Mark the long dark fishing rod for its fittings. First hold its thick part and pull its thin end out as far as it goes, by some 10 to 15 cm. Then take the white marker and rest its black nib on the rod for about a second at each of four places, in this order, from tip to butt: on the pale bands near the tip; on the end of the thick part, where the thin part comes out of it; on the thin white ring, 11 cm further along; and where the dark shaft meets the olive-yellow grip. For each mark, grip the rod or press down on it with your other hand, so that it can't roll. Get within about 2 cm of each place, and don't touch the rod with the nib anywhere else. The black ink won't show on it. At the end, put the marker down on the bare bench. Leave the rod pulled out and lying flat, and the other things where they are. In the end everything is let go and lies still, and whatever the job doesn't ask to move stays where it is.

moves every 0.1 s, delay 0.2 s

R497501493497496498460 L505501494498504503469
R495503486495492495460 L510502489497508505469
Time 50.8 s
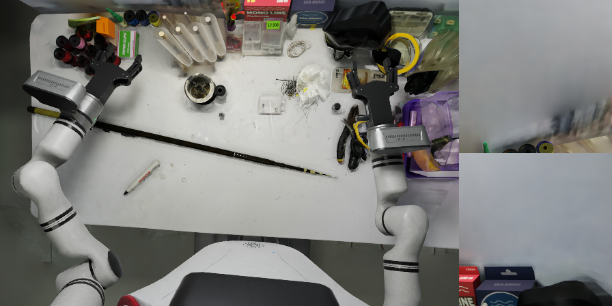C596 R564675287491527596600502509063e575632156 L429673293527556578594501467063e426636180

R495506473491486488469 L519503479494514510481
R492508463487481486488 L525505471492519514500e472490494
R495508458485478483500 L529506466491523516500e468487498
R496508457484477482500 L527507463490524517500
R494507457485476482500 L530506464490524517500
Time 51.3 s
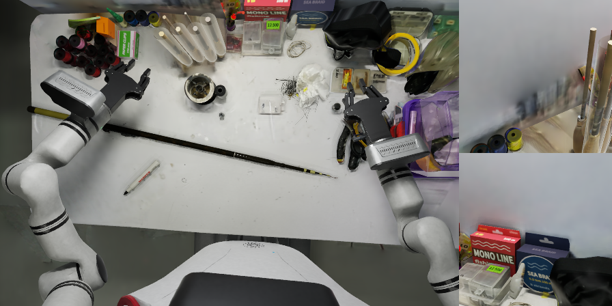C596 R556678271471547583592491537019e604615164 L440676280535570562580513441033e419634181

R494506459485477483500 L531505465490524518500
R492506459485477484500 L530505465490525518500
R491504461486477484500 L530505465491525517500
R490505461486477484500 L530505465491525517500
R487505462486477484500 L531505465491525517500
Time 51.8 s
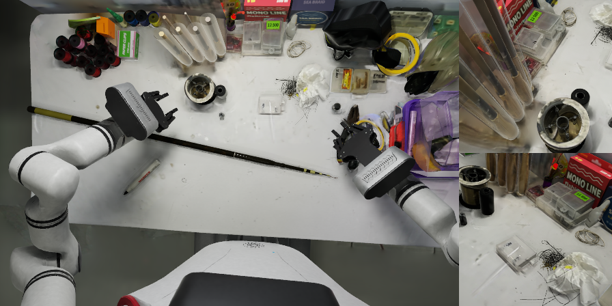C596 R549683246460578548563486577019e619585193 L456679261530590532541518410033e413629193

R486508464486478486500e477488540 L530508467491525517500
R485513459484481487500 L531513467491525516500
R488515467487486490500 L527519472492521514500
R490515475491488492500 L524523475493518512500e526494527
R496510487495494496500 L518523481495513509500e517493520
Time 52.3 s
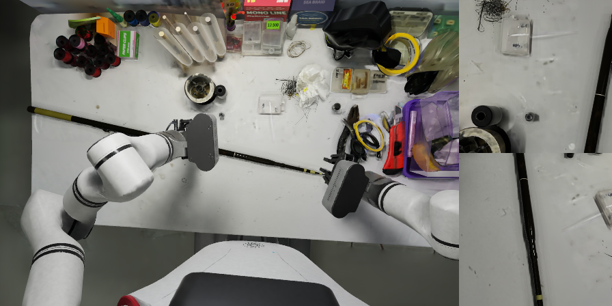C596 R543689226470595511525497597019e610575216 L470686242510599506495507400033e422627211

R497503495 L514521487497511506500
Re506508493 L508512494498505503500
Re506508493 L504503499
R501501498
hold
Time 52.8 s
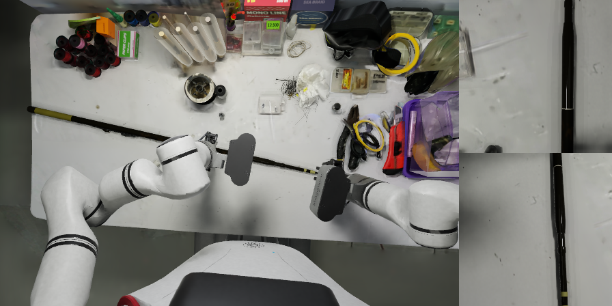C596 R542691223473596505520500598019e606578220 L475694236500600500480500402033e429626218

hold
hold
hold
hold
hold
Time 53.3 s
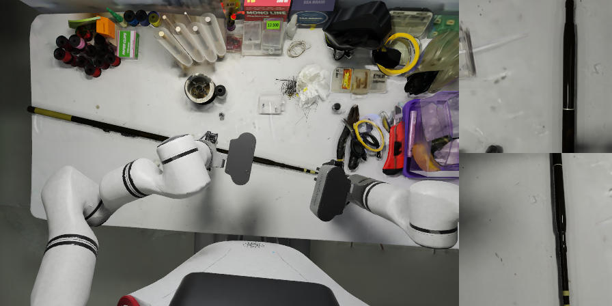C596 R542691223473596505520500598019e607580219 L476694237500600500480500402033e429626217

R504511499501501504500 L500510499
R509522498502501509500 L501521499
R515529495502501511500 L500528497500501501500
R513530496502501512500e519520466 L500529497
R508527496500502508500e510521477 L500524497e495499499
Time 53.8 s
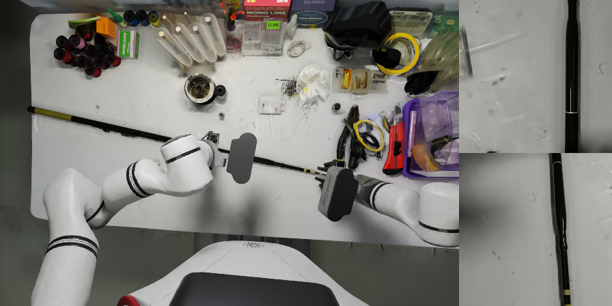C596 R544699223462592508519499598019e611584213 L476701236500600500479500402033e429627216

R502523497499504505500 L500519498e495497502
R497516499500502503500 L498514501
R499513497 L498511501
R498507499500499500491 L499506500500500500488
R499503499500499500491 L500502499500500500488
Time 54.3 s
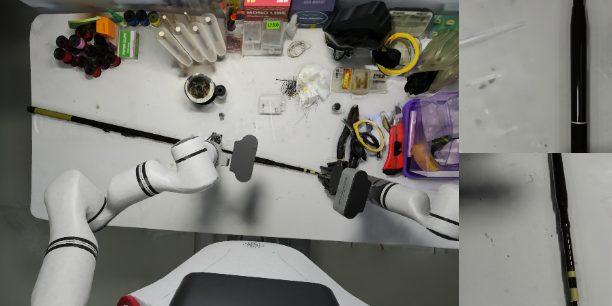C596 R547710222456589510522500598019e615592204 L476711236500600500479500402033e428627215

R500501499500500500484e502503495 L499501499500500500472
R500500499500500500488e502503494 L499501499500500500477e497496504
R500500499499501500495 L499501499500500500486e497496504
R500500500499501500495 L499500499500500500486
R500500500500500500495 L499500499500500500486
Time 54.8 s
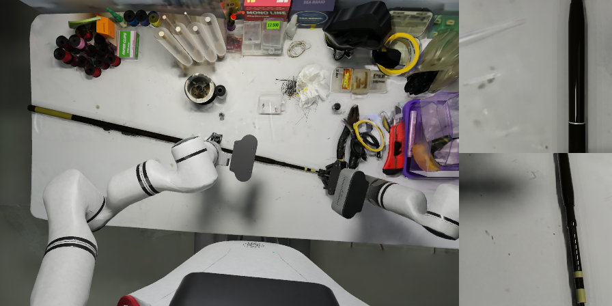C596 R547711222456589510521500598005e615594203 L476711236500600500479500402015e428627215

hold
hold
hold
hold
hold
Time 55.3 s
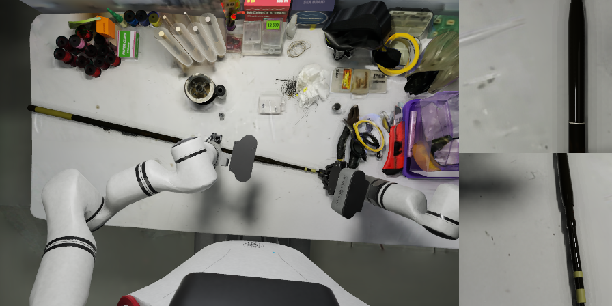C596 R547711222456589510521500598005e615594203 L476711236500600500479500402015e428626215

hold
hold
hold
R512500496 L499500499
R524500493 L499500498
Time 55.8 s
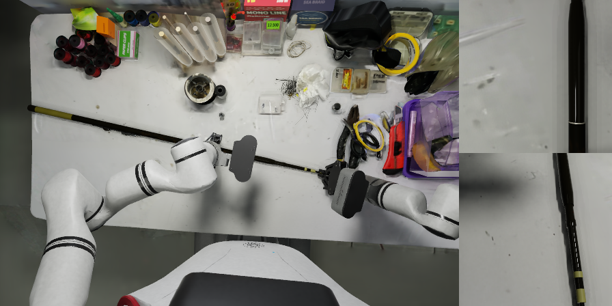C596 R547711222456589510521500598005e615593202 L476711236500600500479500402015e428626215

R535500491 L499501497
R538500489498503500495 L498501496
R540500490498504501495 L498501497e497496504
R540500493498505502495e513510435 L498501499e497495506
R536499490497505502495e508508447
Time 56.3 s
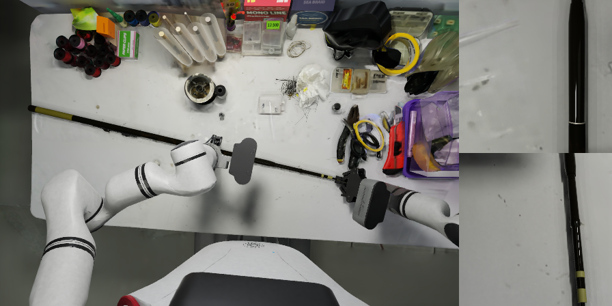C596 R559711217457590510517497599005e619589196 L476711234501600500479500402015e427626215

R526500488496506501495 L498501498
R516500495
R514500496
R508500498
R503500499 L498501501
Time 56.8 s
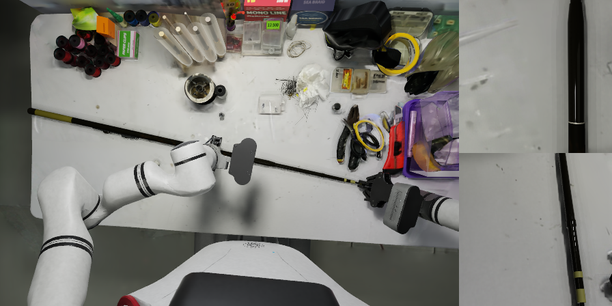C596 R574710214456589510521500598005e621592178 L476711234501600500479500402015e426625216

R503501500 L497501502
R503501500 L497501502
R503501500 L497501501
R503501500 L498501501
R503501500 L498501502
R503500500 L497501502
L497501501
L497501501
L496500501
L496500501
L496501501
R501501500 L497500501500500501516
R500502501 L499500501500500501516
L500500501500500501513
R496500500 L506499500
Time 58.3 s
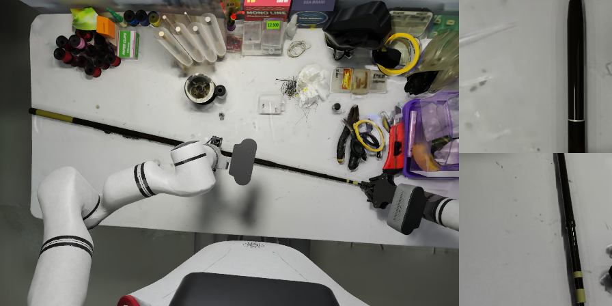C596 R575711214456589510522500598005e621592177 L475711234499600500479500402027e426625217

R496500499 L505485499500501498500
R496500499 L503470498500503498500
R496500500 L491462496498516498500
R496500499 L479461492495528498500
R497499499 L472474492495534497500
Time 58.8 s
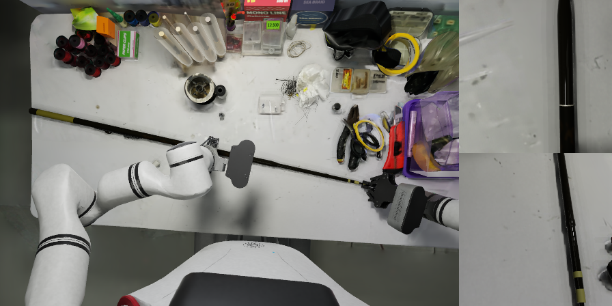C596 R575711214456589510522500598005e621592177 L474704233499600499472499404029e424623218

R498499499 L473486492494537497500
R500500500 L472494491494537497500
L474497492494537497500
L474499491494537497500
L475499492494537497500
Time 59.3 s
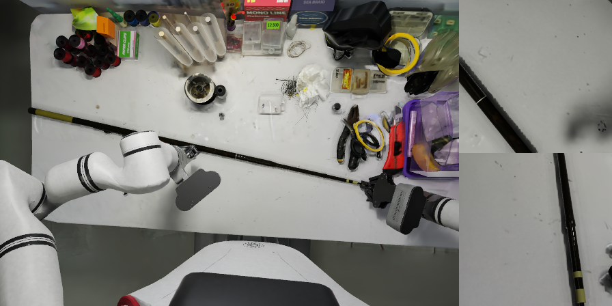C596 R574711214456589510522500598005e621592177 L458694229498599488418492444029e410611222

L474499492494536497500
L474499492494537497500
L474499492494537497500
L475499492494536497500
L475503492495535497500
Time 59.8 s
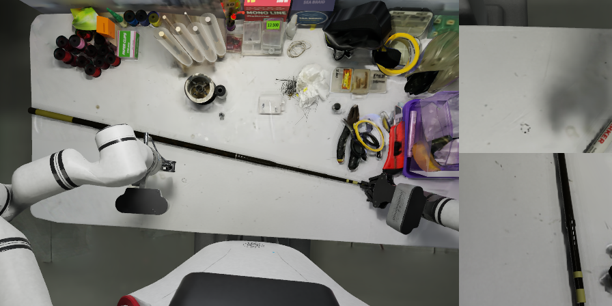C596 R574711214456589510521500598005e621592177 L439694224488597480403493523029e402601222

L475506492495535497500
L480511493496526498500
L486515495498516498500
L495510497499507498500
L502503499
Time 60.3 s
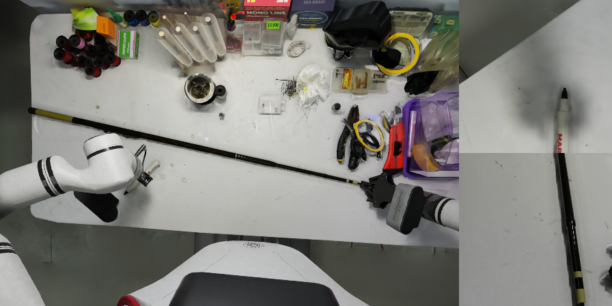C596 R574711214456589510521500598005e621592177 L425699220479596481429499570029e398597220

L506500501
L506500500
L506500500e500504498
L506500500
L505500499
L503500500
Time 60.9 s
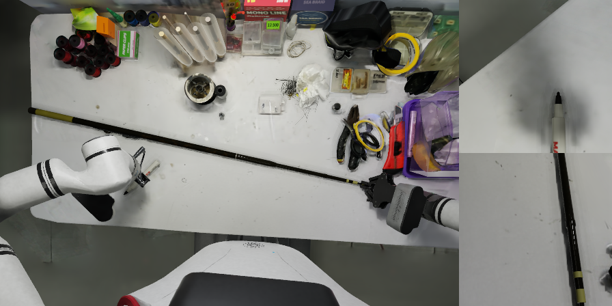C596 R574711214456589510521500598005e621592177 L425699220480596481429499571029e397598219

L503500500
hold
hold
hold
hold
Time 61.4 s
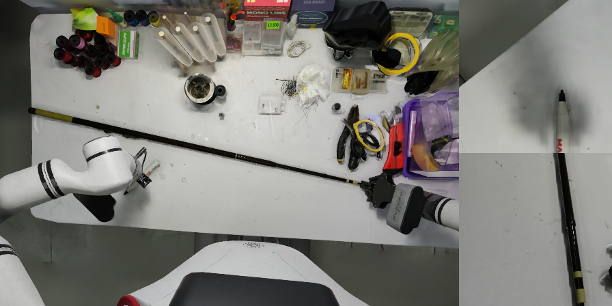C596 R574711214456589510521500598005e621592177 L426699220480596481429500571029e397599218

L497510494500502500500
L495520487500503500500
L495522485
L495520490
L496516495
L497513497
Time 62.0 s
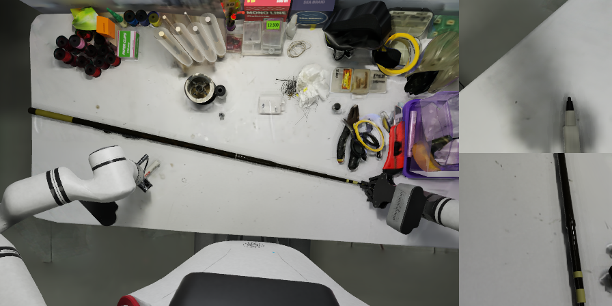C596 R574711214456589510521500598005e621592177 L424706216480596481431500573029e397602216

L499507499500501500470
L499503499500501500470
L500501500500500500483
L500501499500500500485
L500501499500500500485
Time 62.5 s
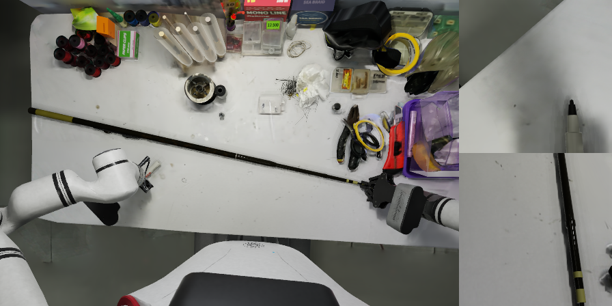C596 R574711214456589510521500598004e621592177 L423710215480596481432500573016e397603214

L500501500500500500485
L500500500
L500500499
L500501499
L500501500
L500484500500500500504
L500467500
L516459505501514497500
L533460508502528493500
L548472510503536489500
L552484511503540489500
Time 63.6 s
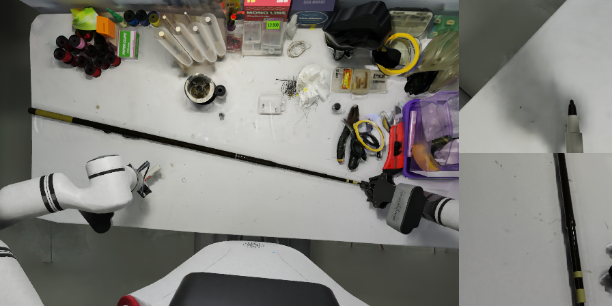C596 R574711214456589510521500598004e621592177 L432696215482597486448503586016e398599219

L558489509503542488500
L558489510503542488500
L560490508503542487500
L563490506504541486500
L565491503504538486500
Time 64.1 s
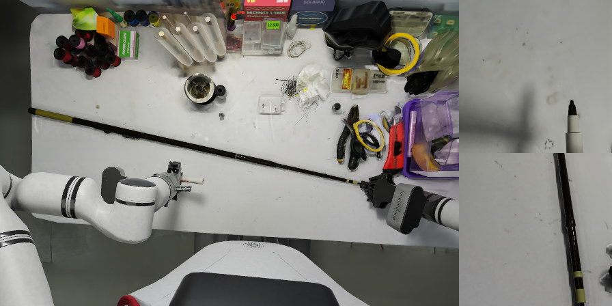C596 R574711214456589510521500598004e621592177 L461689220499600498524502597016e411597231

L567492501504537485500
L567495498503532485500
L566496494503528485500
L566498490502525485500e526513503
L566500488502521485500
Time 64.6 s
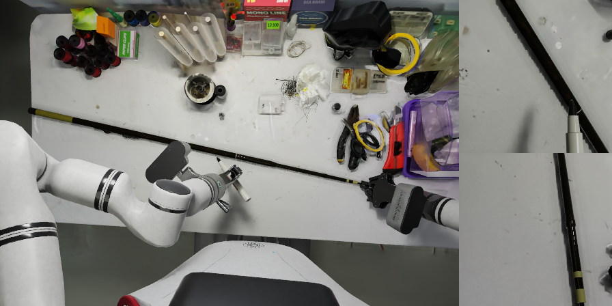C596 R574711214456589510521500598004e621592177 L496686219526597496577482561016e425598237

L567501484501517485500
L566502481501515485500
L564503480501513485500
L564503480500513485500
L564503480500512484500
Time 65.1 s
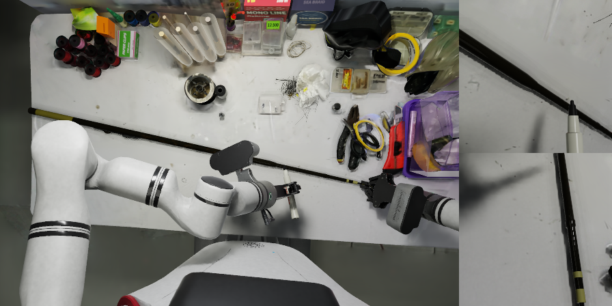C596 R574711214456589510521500598004e621592177 L531687210549586487584457534016e440606236

L564503479500512484500
L553509481499510488500
L543513487499506492500
L528518492499503496500
L519520495
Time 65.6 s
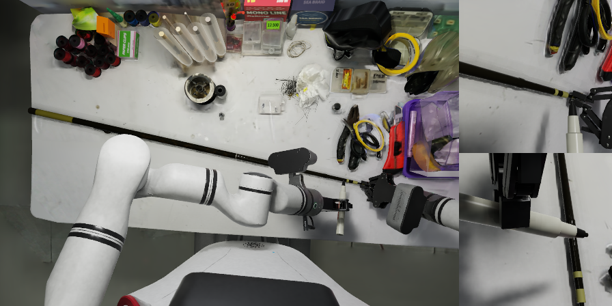C596 R574711214456589510521500598004e621592177 L560692202564573476577438516016e455613231

L508513498
L503503498
hold
hold
hold
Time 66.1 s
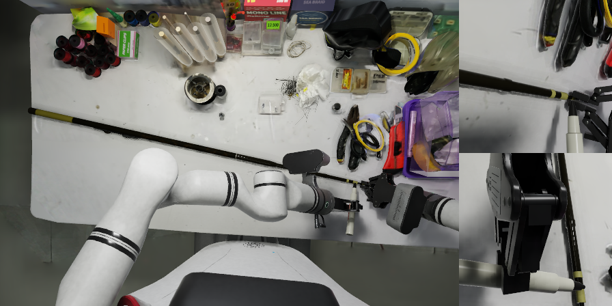C596 R574711214456589510521500598004e621592177 L564697200565572475576437517016e461616227

hold
L500503500
L501508500
L500508499
L500506498
L501505498
L502504499
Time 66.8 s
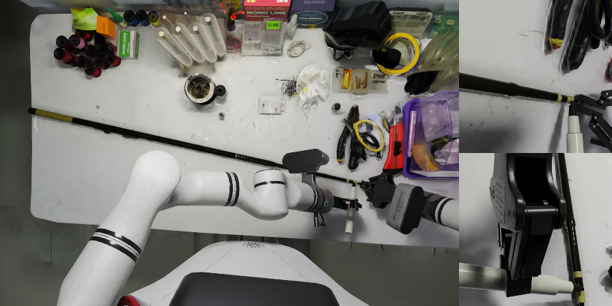C596 R574711214456589510521500598004e621592177 L564700200565572475576437517016e463616226

L501503499
hold
hold
L500502501
hold
